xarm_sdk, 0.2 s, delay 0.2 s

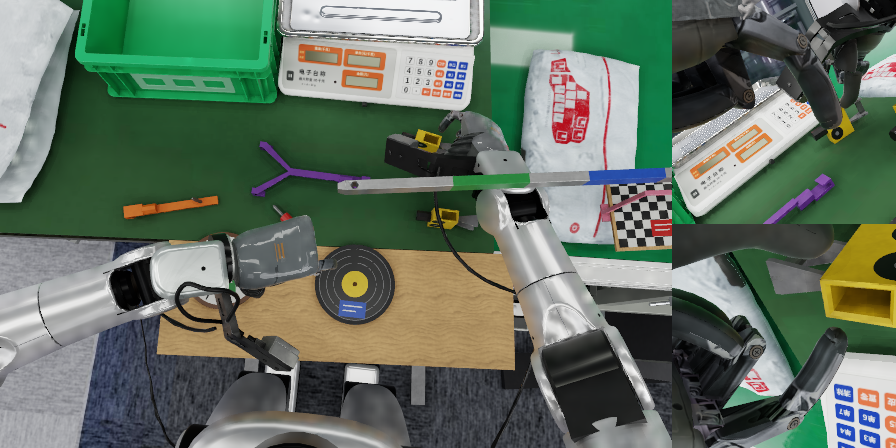R 538 -166 62, 4 17 -99, 97 -22 0, 38, tips 70 131 112, 68 149 132, 26 100 80, 22 99 84, 8 124 87. L 296 28 150, 22 -31 -93, -30 88 -36, 67, tips 47 -113 134, 25 -157 151, -11 -109 87, -17 -112 85, -26 -133 88. Camera 209 -22 908, 20 2 -98, 9 -100 0
right.set_servo_cartesian([537.9, -165.6, 62.2, -179.9, -9.9, 77.1])
right.set_gripper_position(314)
right.move_thumb(69.8, 131.2, 112.2)
right.move_index(68.3, 149.3, 132.4)
right.move_middle(26.0, 100.2, 80.3)
right.move_ring(22.4, 98.6, 83.6)
right.move_little(8.2, 123.9, 87.2)
left.set_servo_cartesian([295.9, 28.0, 149.8, -158.6, 5.9, -159.1])
left.set_gripper_position(540)
left.move_thumb(46.8, -113.4, 134.0)
left.move_index(25.2, -157.0, 151.0)
left.move_middle(-11.1, -109.1, 86.9)
left.move_ring(-17.1, -111.6, 85.2)
left.move_little(-26.3, -133.0, 88.5)

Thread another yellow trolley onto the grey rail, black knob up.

right.set_servo_cartesian([543.6, -164.5, 52.3, -180.3, -9.9, 77.3])
right.set_gripper_position(349)
right.move_thumb(69.6, 131.7, 111.7)
right.move_index(68.2, 148.8, 132.4)
left.set_servo_cartesian([296.1, 27.9, 150.0, -158.5, 5.9, -159.1])
left.set_gripper_position(560)
left.move_index(25.2, -156.7, 151.0)
